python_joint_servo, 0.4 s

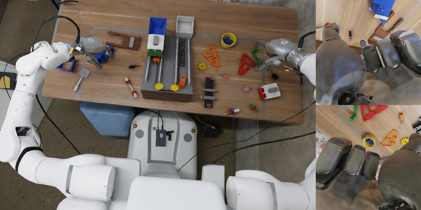R joints -67 -71 22 -108 -14 13 54, 507 -368 249, 0 0 -100, -100 -1 0, 95, tips -76 -108 235, -75 -223 234, -29 -143 139, -8 -144 134, 11 -149 126. L joints 55 71 -3 -96 20 -38 -41, 477 338 170, -7 6 -100, 94 -33 -9, 58, tips -70 135 222, -71 205 223, -33 153 124, -12 156 120, 8 161 112. Camera 107 43 1037, 20 2 -98, 8 -100 0
right.servo_j([-1.164, -1.237, 0.387, -1.887, -0.249, 0.221, 0.939])
right.gripper.move(0.095)
right.move_thumb(-0.076, -0.108, 0.235)
right.move_index(-0.075, -0.223, 0.234)
right.move_middle(-0.029, -0.143, 0.139)
right.move_ring(-0.008, -0.144, 0.134)
right.move_little(0.011, -0.149, 0.126)
left.servo_j([0.963, 1.236, -0.056, -1.680, 0.349, -0.658, -0.710])
left.gripper.move(0.058)
left.move_thumb(-0.070, 0.135, 0.222)
left.move_index(-0.071, 0.205, 0.223)
left.move_middle(-0.033, 0.153, 0.124)
left.move_ring(-0.012, 0.156, 0.120)
left.move_little(0.008, 0.161, 0.112)

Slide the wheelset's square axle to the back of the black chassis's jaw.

left.servo_j([0.724, 1.110, 0.173, -1.551, 0.441, -0.878, -0.757])
left.gripper.move(0.044)
left.move_thumb(-0.067, 0.141, 0.222)
left.move_index(-0.068, 0.198, 0.223)
